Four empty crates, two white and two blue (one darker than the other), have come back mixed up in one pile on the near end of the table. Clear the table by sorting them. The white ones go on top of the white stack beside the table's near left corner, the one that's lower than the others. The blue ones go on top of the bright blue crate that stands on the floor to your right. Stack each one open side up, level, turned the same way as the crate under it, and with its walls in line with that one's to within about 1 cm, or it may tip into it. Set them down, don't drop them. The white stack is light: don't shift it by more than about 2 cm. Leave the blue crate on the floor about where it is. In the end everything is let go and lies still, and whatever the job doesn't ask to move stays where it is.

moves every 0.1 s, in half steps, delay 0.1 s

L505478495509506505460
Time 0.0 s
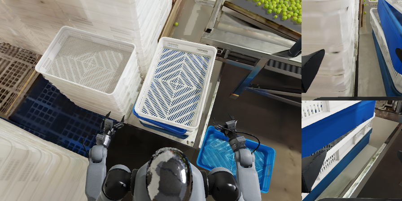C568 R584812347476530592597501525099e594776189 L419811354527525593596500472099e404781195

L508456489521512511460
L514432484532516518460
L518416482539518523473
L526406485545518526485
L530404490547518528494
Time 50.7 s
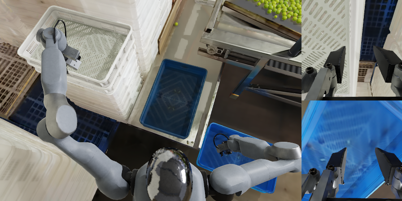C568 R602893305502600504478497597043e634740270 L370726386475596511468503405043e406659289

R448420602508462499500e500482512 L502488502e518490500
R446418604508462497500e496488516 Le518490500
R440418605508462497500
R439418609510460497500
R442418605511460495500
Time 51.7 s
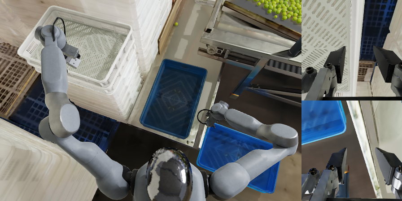C568 R576855355504598518420493559043e626732289 L370723386475596511468503405043e408658289

R438460621506466489500
R444486618506474489500
R450510606503478490500
R470532571501488492500e439534548
R489544541499496496500e458540527
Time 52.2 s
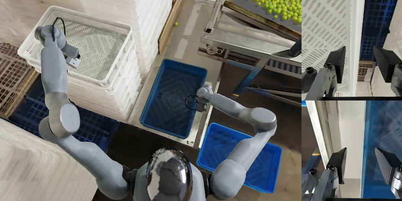C568 R561850381507597522407498536043e611734308 L370723386475596511468503405043e408658289

R498534512
R501510508
R499500504
hold
hold
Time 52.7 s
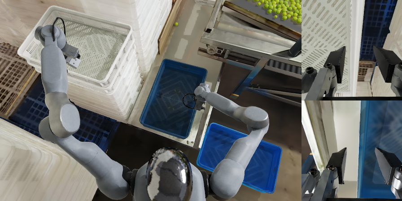C568 R560855384508597521406500535043e606739311 L370723386475596511468503405043e408658289

R499518504
R501538506496500501500
R505556505492500501500
R509560507494500501500
R509562505494502501500
R512564504492502501500
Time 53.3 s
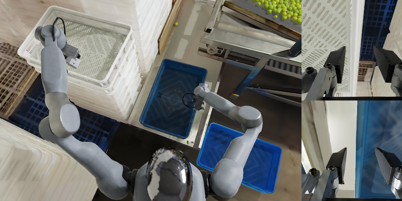C568 R560866386506598518406499534043e601744313 L370723386475596511468503405043e408658289

R509554505494502501500
R511544506496502499500
R510524503
R504510499
hold
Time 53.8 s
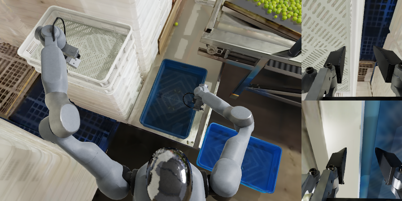C568 R561875387505599514406500535043e595750315 L370723386475596511468503405043e408658289

hold
hold
R502502498500500500460
R502502498500500500460
R502500498500500500468
R500500500500500500488
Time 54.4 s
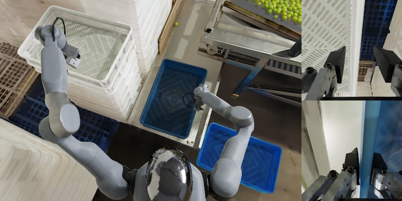C568 R561876387505599514406500535011e595750315 L370723386475596511468503405043e408658289

R502500500498500500491
R502500500498500500491
R502500500500500500491
R504486499
R504472497
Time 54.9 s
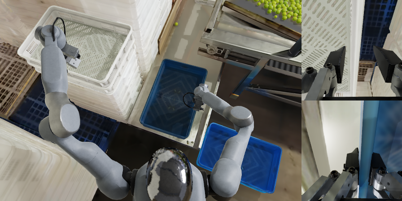C568 R561876387505599514406500535010e595749315 L370723386475596511468503405043e408658289

R511454489500502502491
R512440485
R512440485503502504491
R506444489505502507491
R494462497503502506491
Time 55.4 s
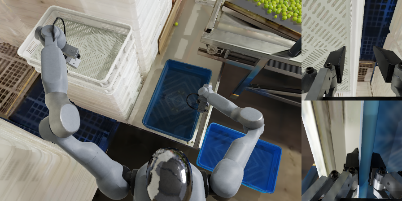C568 R568867381507599512407502536010e604744311 L370723386475596511468503405043e408658289

R487478508
R482484516
R482484516
R483484518
R485484518
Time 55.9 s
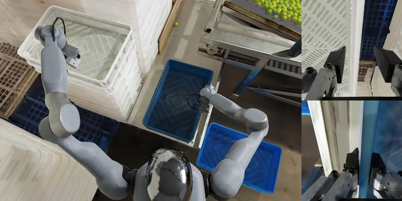C568 R568865379506599512407501537010e607742309 L370723386475596511468503405043e408658289

R488488515
R493494507
R496498501
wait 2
R507490491
R517482482500502500491
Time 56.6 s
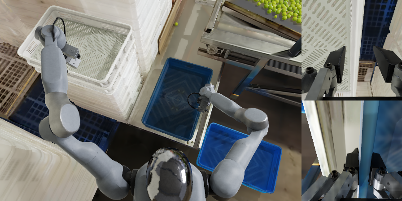C568 R567863380504599514407499537010e608741308 L370723386475596511468503405043e408658289

R533474466500506500491
R544470457500508498491
R552468444500510500491
R553468434500510500491
R567472420500514500491
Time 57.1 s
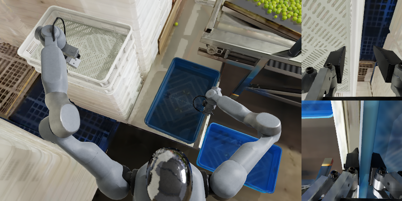C568 R576856371505599514410499543010e618736299 L370723386475596511468503405043e408658289

R574476411498518500491
R581486404498524500491
R579494404498526500491e554492400
R578500401498528500491e546496399
R576506401498530500491
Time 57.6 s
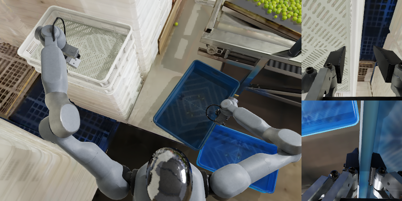C568 R595852350508599513420498560010e632731278 L370723386475596511468503405043e408658289

R576508401498534500491
R576510401500536500491
R572512399498536500491
R569514394496538499491
R562512399498538500491
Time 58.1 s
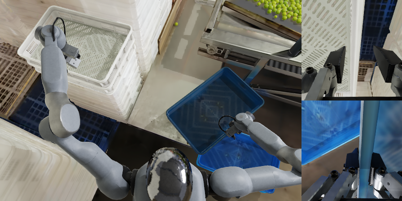C568 R614853328511599510443498582010e639726256 L370723386475596511468503405043e408658289

R559508403498540498491
R555506406498540500491
R550504410498538500491
R550500412498538500491
R548500414496540499491
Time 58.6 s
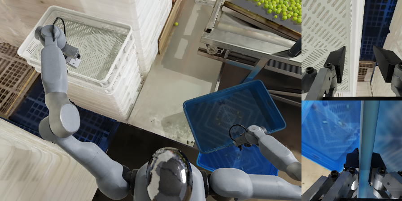C568 R627853307513599506476498597010e640720239 L370723386475596511468503405043e408658289

R545502417496540497491
R545502419498538498491
R543506419498538500491e494466469
R543512419496540499491e493466479
R549526418496538497491
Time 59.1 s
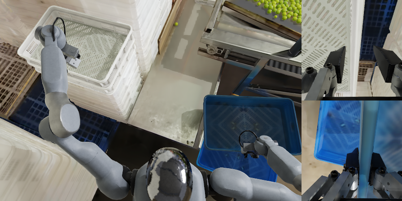C568 R636854289513599500512498599010e639714229 L370723386475596511468503405043e408658289

R552536414499538496491
R543564403496532497491
R534584398494526497491
R518598408494514497491
R507602414494506499491
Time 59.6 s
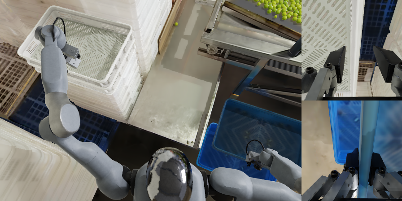C568 R644868272513599498539497592010e639714232 L370723386475596511468503405043e408658289

R494606421494502499491
R490606420494500497491
R477602428494498497491
R468600433492496497491
R465586447494496499491e485582538
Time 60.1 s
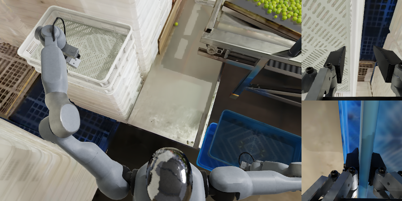C568 R637894260513599497541497591010e639730250 L370723386475596511468503405043e408658289

R466576455e483576520
R476562471
R483552476
R496538481
R505530480
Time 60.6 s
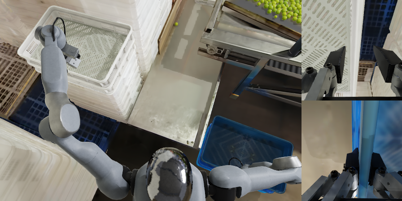C568 R627911256512599496540499592010e635747257 L370723386475596511468503405043e408658289

R513516481
R513504481
R513500481
R511500481
R511498481
R510498483
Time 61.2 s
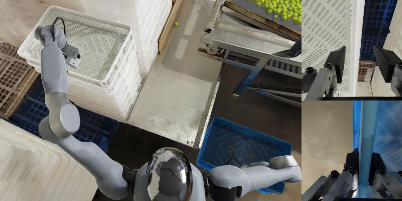C568 R627914255513599496540498592010e634750258 L370723386475596511468503405043e408658289

R510498485
R508498489
R507498493
R503500496
hold
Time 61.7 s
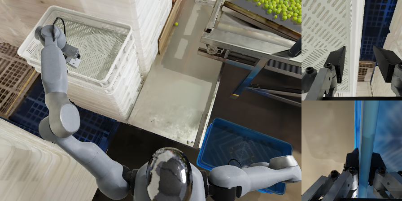C568 R628914253513599495540499592010e634750258 L370723386475596511468503405043e408658289

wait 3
R500514500
R502528500
R500538502
R497542504
R501536506
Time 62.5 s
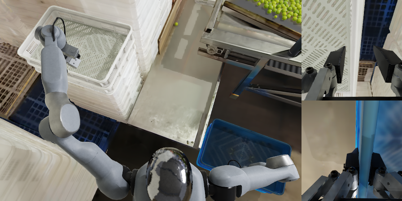C568 R628919252513599495540500592010e632755259 L370723386475596511468503405043e408658289

R503528504
R503522504
R500520502
R497518504
R496518503
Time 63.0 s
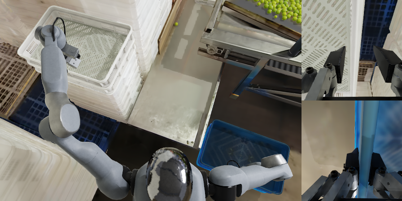C568 R629926253514599495540499592010e629761261 L370723386475596511468503405043e408658289

R497512504
R498504502
hold
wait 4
R498506502
R498510500
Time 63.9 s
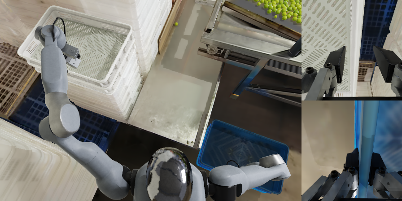C568 R629927253514599495540499592010e628763261 L370723386475596511468503405043e408658289

R498514500
R500514500
R500514502
R500500500
R500500500
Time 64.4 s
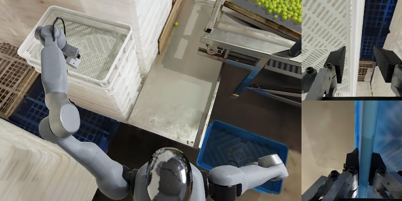C568 R629929253513599495540499592010e626765261 L370723386475596511468503405043e408658289

R498500500
R498500500
R498498500
R496496499
R496496499
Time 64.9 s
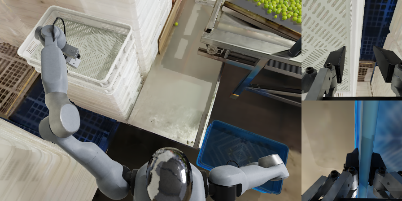C568 R629929253513599495540499592010e627764261 L370723386475596511468503405043e408658289

hold
hold
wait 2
R500500500500500500535
R500500500500500500535
R498500500500500502528
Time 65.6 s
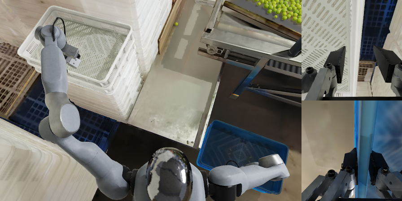C568 R629928253514599496540498592024e627764261 L370723386475596512468503405043e408658289

R498500498498500502510
hold
hold
hold
hold
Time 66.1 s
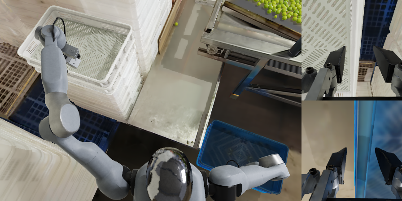C568 R629928253513599495540499592043e628763261 L370723386475596512468503405043e408658289

R496484499
R494466501
R490444503
R483432504
R481428506
R479428505
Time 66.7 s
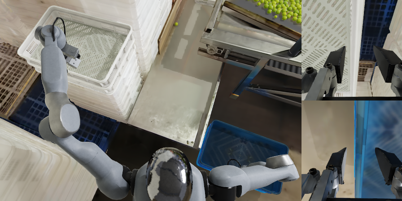C568 R628917254514599495540499592043e633753259 L370723386475596512468503405043e408658289

R479440503
R482450502
R486474502e509478481
R492490501
R494500499
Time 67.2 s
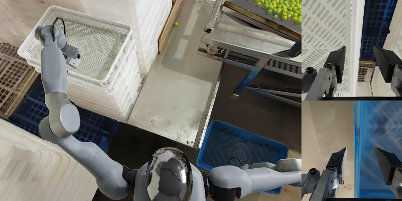C568 R626905255514599495540499592043e637742255 L370723386475596512468503405043e408658289

hold
hold
hold
hold
hold
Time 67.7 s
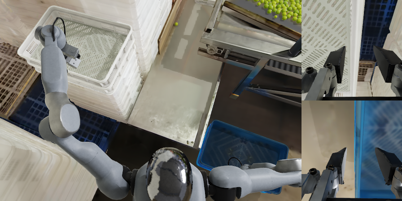C568 R626905255513599495540499592043e637742254 L370723386475596512468503405043e408658289

hold
hold
hold
hold
hold
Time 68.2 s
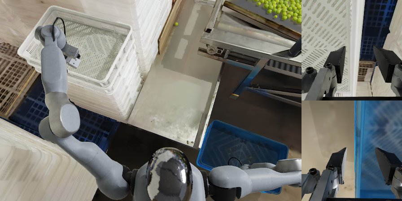C568 R626905254513599495540499592043e637742254 L370723386475596512468503405043e408658289

hold
hold
hold
hold
hold
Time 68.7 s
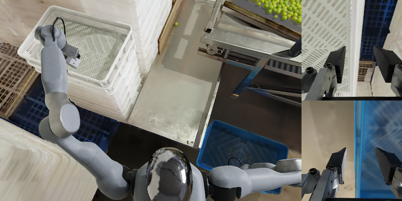C568 R626905254513599495540499592043e637742254 L370723386475596512468503405043e408658289

done
